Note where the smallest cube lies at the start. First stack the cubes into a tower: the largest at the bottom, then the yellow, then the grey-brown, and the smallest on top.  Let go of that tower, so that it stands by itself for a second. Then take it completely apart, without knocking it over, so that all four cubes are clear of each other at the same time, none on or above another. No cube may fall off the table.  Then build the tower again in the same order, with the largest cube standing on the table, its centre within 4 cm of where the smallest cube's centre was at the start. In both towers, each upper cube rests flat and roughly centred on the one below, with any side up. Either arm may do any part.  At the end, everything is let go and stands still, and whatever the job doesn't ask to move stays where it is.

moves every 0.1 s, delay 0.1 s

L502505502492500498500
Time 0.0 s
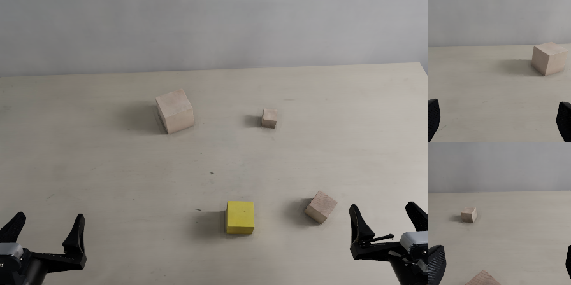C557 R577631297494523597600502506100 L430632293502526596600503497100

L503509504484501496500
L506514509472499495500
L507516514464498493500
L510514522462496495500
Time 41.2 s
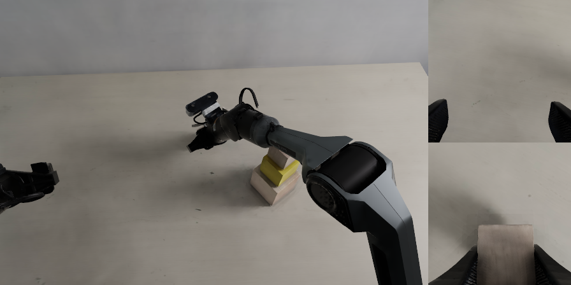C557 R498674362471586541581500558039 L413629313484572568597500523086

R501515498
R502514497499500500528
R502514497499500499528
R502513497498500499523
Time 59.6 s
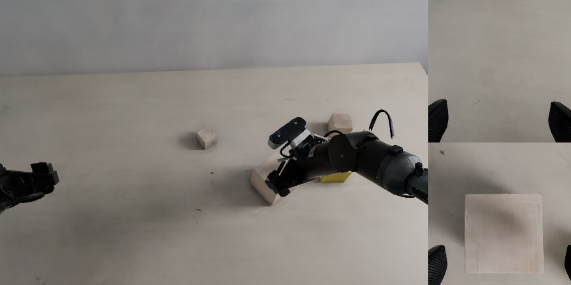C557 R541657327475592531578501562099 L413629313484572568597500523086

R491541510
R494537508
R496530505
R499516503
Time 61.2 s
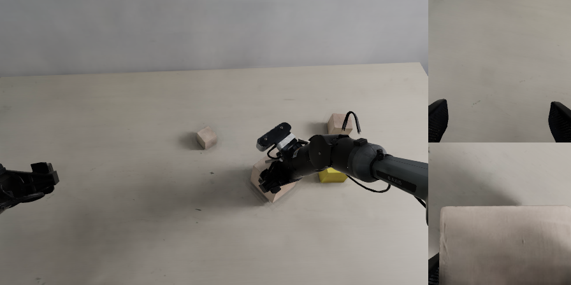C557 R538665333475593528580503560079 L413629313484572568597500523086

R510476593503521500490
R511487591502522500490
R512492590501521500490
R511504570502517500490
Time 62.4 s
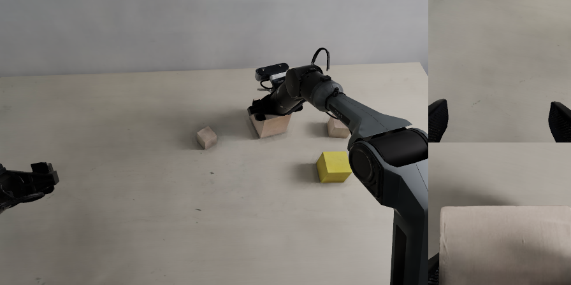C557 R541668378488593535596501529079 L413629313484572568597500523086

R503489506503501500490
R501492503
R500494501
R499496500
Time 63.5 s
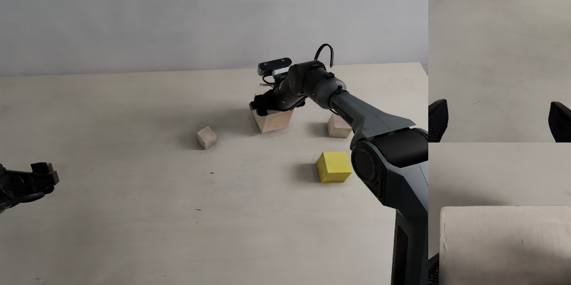C557 R542666380488592538596501528079 L413629313484572568597500523086

R501517496
R500514498
R500512499
R500510499499499500522
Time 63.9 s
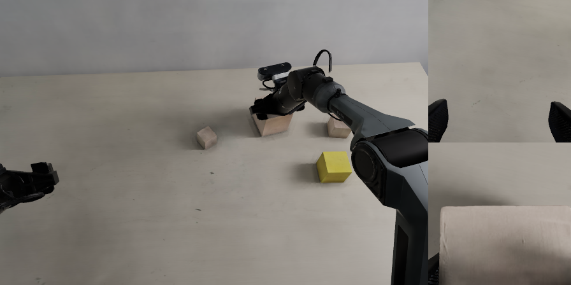C557 R543668379488592538596501528079 L413629313484572568597500523086

R500510498498499499522
R500510497498499499517
R500510497
R501511496
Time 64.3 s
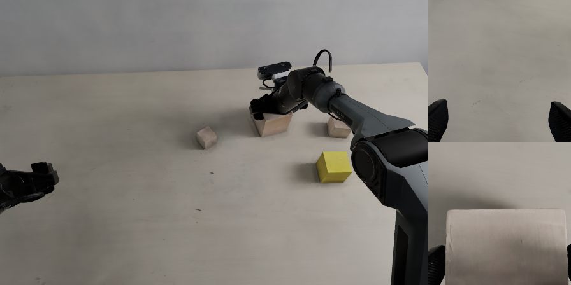C557 R542668380488591539596501528098 L413629313484572568597500523086

R501511497
R501510497
R501498494
R502483491
R507461483499501500500
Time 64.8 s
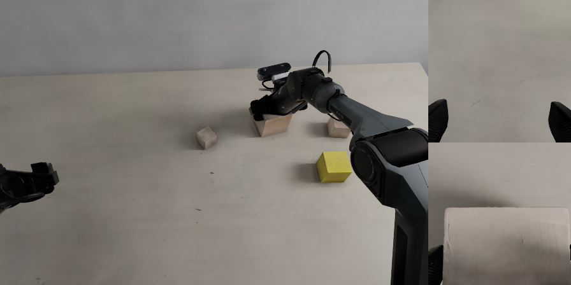C557 R543669379488592538596500528098 L413629313484572568597500523086

R511442475
R524448461499505500500
R536463450499508500500
R546486442498511500500
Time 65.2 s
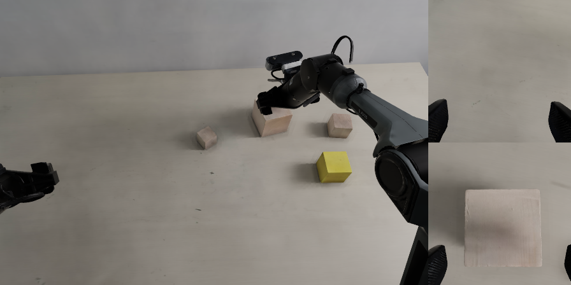C557 R546653371489591539596500527098 L413629313484572568597500523086

R550498441498513500500
R550504443500513500495
R550505444501514500495
R548510446502513500493
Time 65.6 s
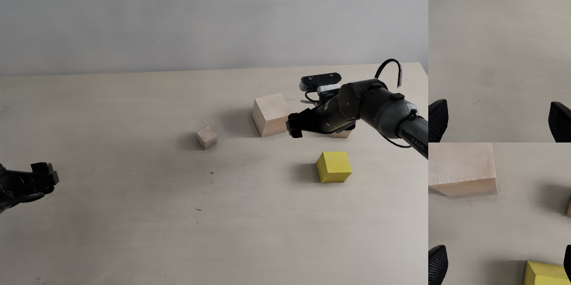C557 R562652351494593537599500514096 L413629313484572568597500523086

R548514447502512500495
R536521464501508500500
R524525480501506500500
R511516494502503501500
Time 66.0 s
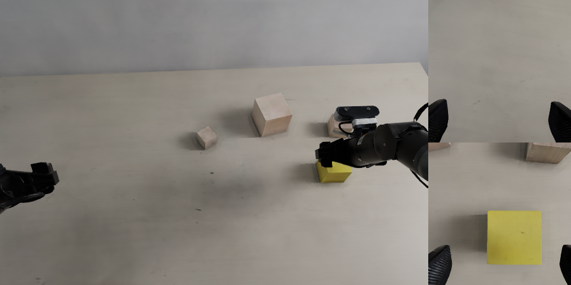C557 R577657335500592538600500502091 L413629313484572568597500523086

R505507498
R502503499
R500503498
R500503497
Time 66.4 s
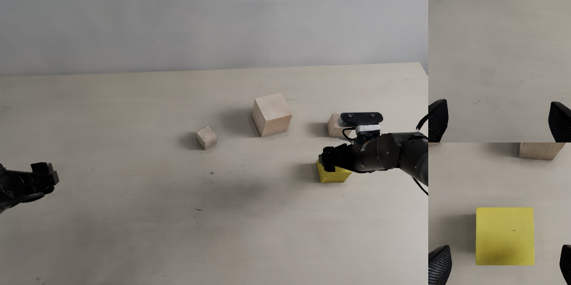C557 R579659335500591541600500501091 L413629313484572568597500523086

R500503497
R500503498
R500502499
hold
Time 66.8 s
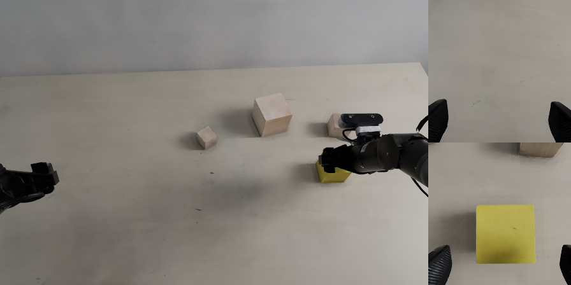C557 R579659334499591540600500501091 L413629313484572568597500523086

hold
R500510503
R501520507
R501531511
R501536513
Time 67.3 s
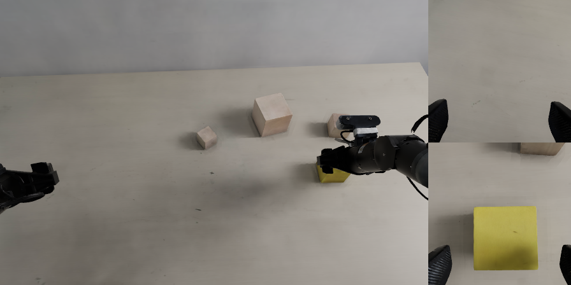C557 R579665336499592540600501500091 L413629313484572568597500523086

R500533511
R500527507
R500513504500499499489
R500503502500499499489
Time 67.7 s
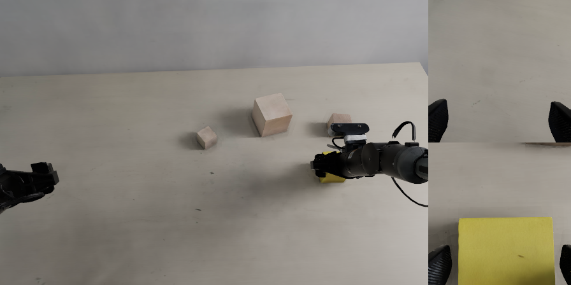C557 R579674338499592540600501500088 L413629313484572568597500523086

R500499501500500499460
R500498501500500499460
R500498501500499500460
R499498501500499500460
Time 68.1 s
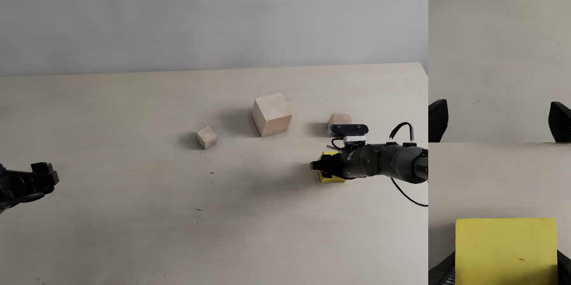C557 R579675338500592539600500500059 L413629313484572568597500523086

R499498501500499500460
R499498501500500500460
R498485503
R497472504
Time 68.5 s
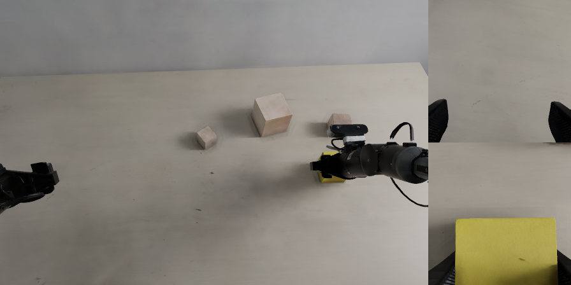C557 R579675338500592539600500500059 L413629313484572568597500523086

R483458519501497500490
R469449534502493500490
R457449545502490500490
R453453549502488500490
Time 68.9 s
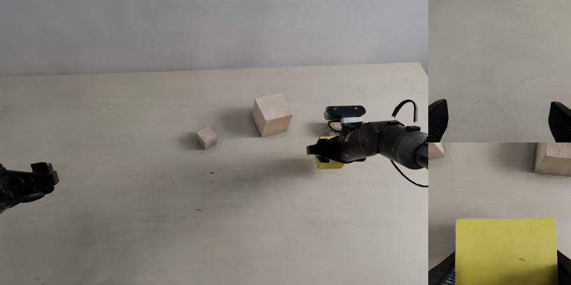C557 R573662345498592539600501504059 L413629313484572568597500523086

R451462549500488499490
R450468548499487499490
R450473548499488499490
R450476548499488500490
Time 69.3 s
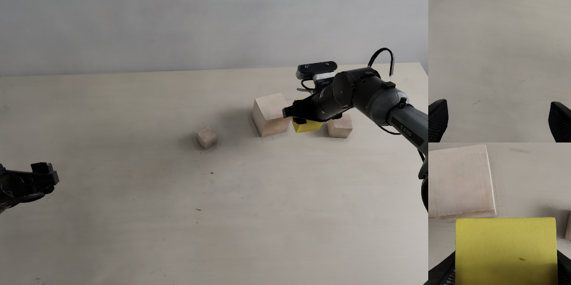C557 R557649364493591541599500517059 L413629313484572568597500523086

R460493537499491500490
R470508524499493500490
R484512511499496500490
R492507505
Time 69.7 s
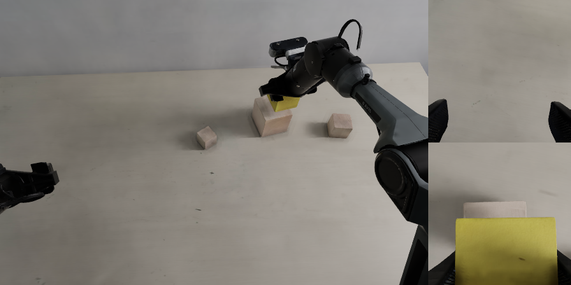C557 R546648376490591539597499526059 L413629313484572568597500523086

R496500502
R496496502
R496497501
R496497501
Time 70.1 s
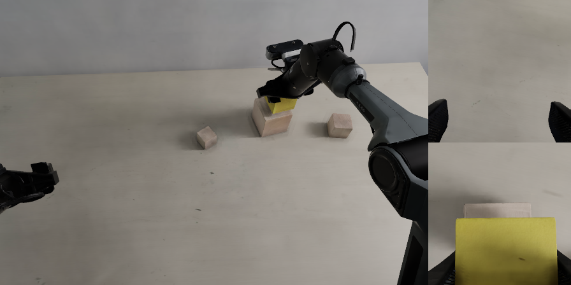C557 R545649377490592538596499527059 L413629313484572568597500523086

R496498501
R497498500
hold
hold
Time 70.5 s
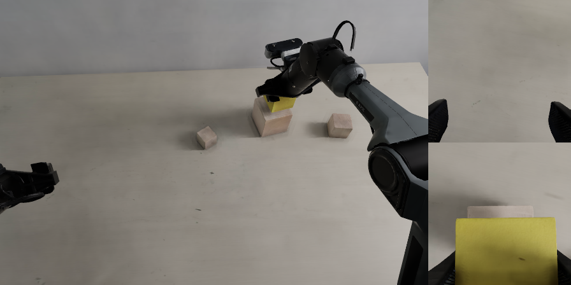C557 R544649377489591539596500527059 L413629313484572568597500523086

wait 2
R499504501
R498508503
R497512504
R496514505
R497513505
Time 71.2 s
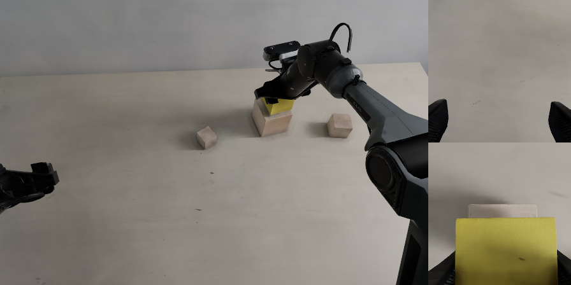C557 R544651377489592538596500528059 L413629313484572568597500523086

R499512504
R500511503
R501511501
R501509500499501500528
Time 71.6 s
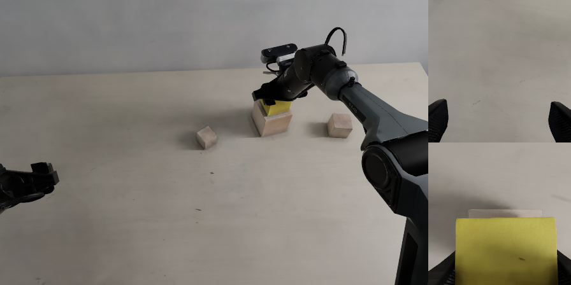C557 R543654378489591539596500528059 L413629313484572568597500523086

R501507500499501500528
R501505500499501500522
R501504500500501500505
R501503500
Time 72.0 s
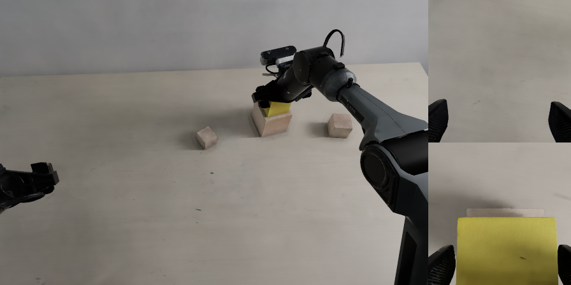C557 R543655378489592538596500528085 L413629313484572568597500523086

R501503500
R501503500
R502490496
R503476492
R506452486
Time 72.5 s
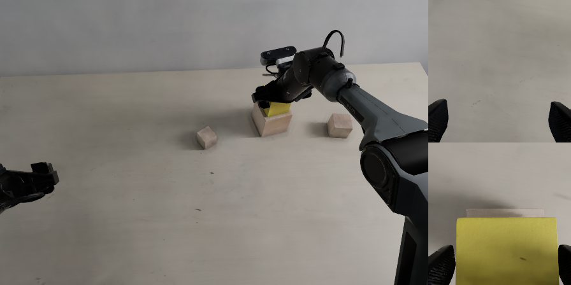C557 R543654378489592538596500528085 L413629313484572568597500523086

R509431481
R528438479502504501500
R547455479504508501500
R563492482504513501500
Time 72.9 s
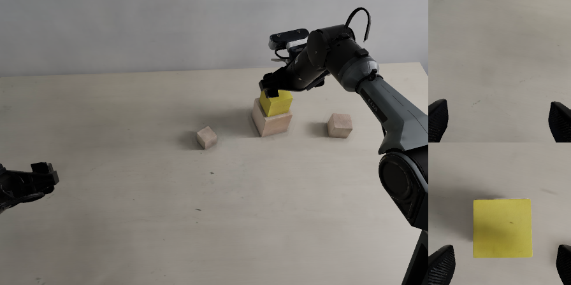C557 R548636372489591540597500525085 L413629313484572568597500523086

R572521486504515500500
R571536489506516500500
R570539491507517500500
R567539494508516500495
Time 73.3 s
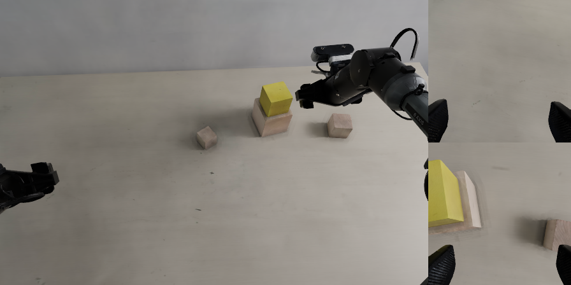C557 R569645366496590543600501509085 L413629313484572568597500523086

R565539496508515499495
R549535503507511499500
R534532508505508499500
R518521508503504499500
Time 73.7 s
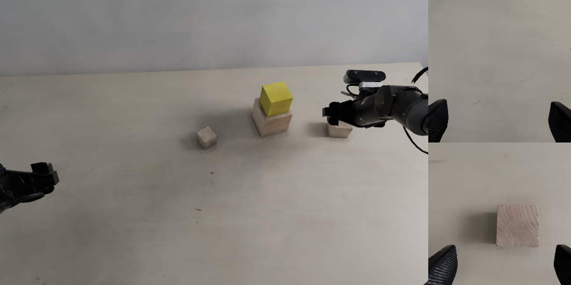C557 R589660365503587550600501491081 L413629313484572568597500523086

R508511504
R505503501
R504501500
R503501499
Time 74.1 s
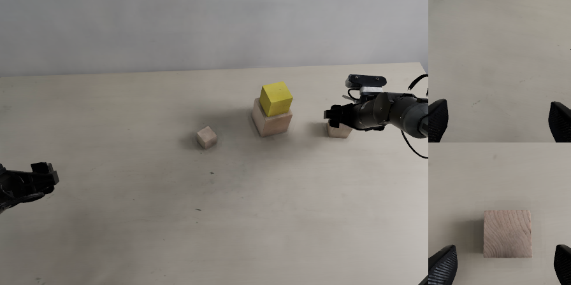C557 R590662367504586551600501490081 L413629313484572568597500523086

R503502499
R503501499
R502501499
hold
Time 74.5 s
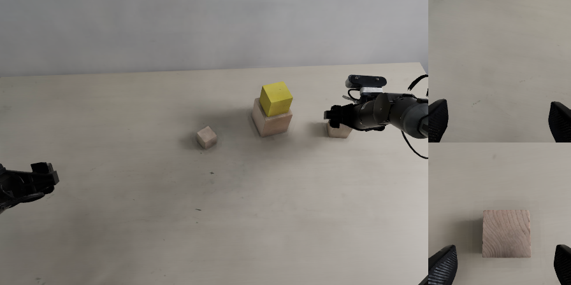C557 R590662366504586551600501491081 L413629313484572568597500523086

hold
hold
hold
R501509505
R501518510
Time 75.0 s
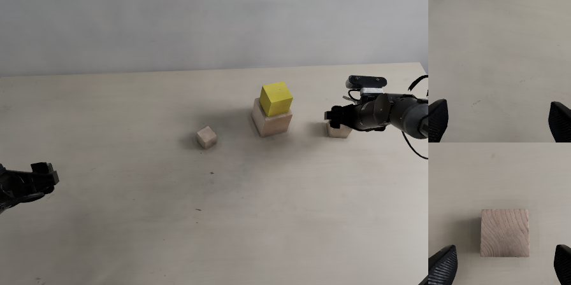C557 R590663366505586551600500491081 L413629313484572568597500523086

R502528515
R502531520
R502526518
R501520514
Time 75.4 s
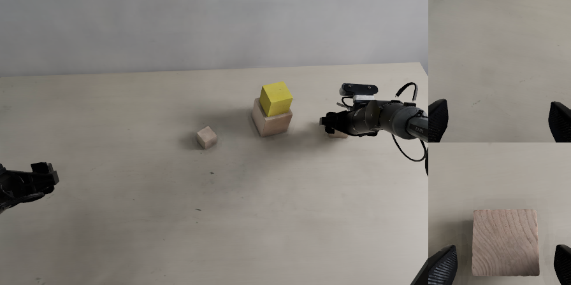C557 R591674369504587549600500491081 L413629313484572568597500523086

R501507510502500500489
R501497508502500500489
R501492507503500500460
R500493506502500500460
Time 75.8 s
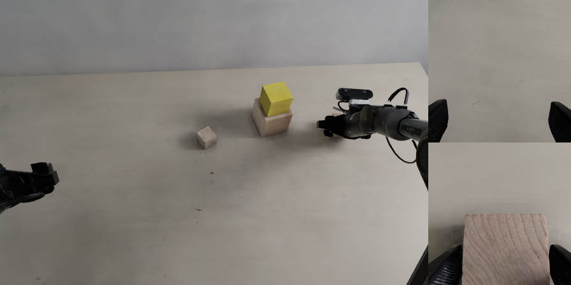C557 R591678370504587549600500490057 L413629313484572568597500523086

R500493505502500500460
R500493505502500500460
R499494505502500500460
R500494505502500500460
